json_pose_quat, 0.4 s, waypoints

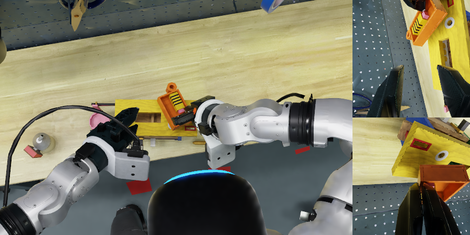R 259 -10 156, 33 34 -88, -33 91 23, 3. L 245 92 193, 58 -59 -56, -59 17 -79, 38. Camera 103 32 1029, 17 -2 -99, -11 -99 0
{"right": {"position": [0.259, -0.010, 0.156], "rotation": [0.194, -0.142, 0.959, 0.151], "gripper": 0.003}, "left": {"position": [0.245, 0.092, 0.193], "rotation": [0.111, -0.454, 0.758, -0.455], "gripper": 0.038}}

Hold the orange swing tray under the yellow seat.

{"right": {"position": [0.264, -0.002, 0.165], "rotation": [0.208, -0.141, 0.954, 0.165], "gripper": 0.000}, "left": {"position": [0.234, 0.066, 0.186], "rotation": [0.226, -0.363, 0.742, -0.517], "gripper": 0.036}}
